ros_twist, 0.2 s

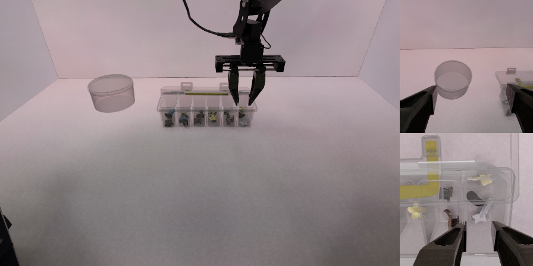R 410 -92 70, 0 0 -100, 0 -100 0, 23. L 270 268 335, 90 -12 -42, -9 -99 10, 69. Camera -101 11 337, 81 1 -59, 1 -100 -1

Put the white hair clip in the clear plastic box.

right_twist: {linear: {x: 0.000, y: 0.004, z: 0.008}, angular: {x: 0.00, y: 0.00, z: 0.00}}
right_gripper: {position: 0.022}
left_twist: {linear: {x: 0.000, y: 0.000, z: 0.000}, angular: {x: 0.00, y: 0.00, z: 0.00}}
left_gripper: {position: 0.069}
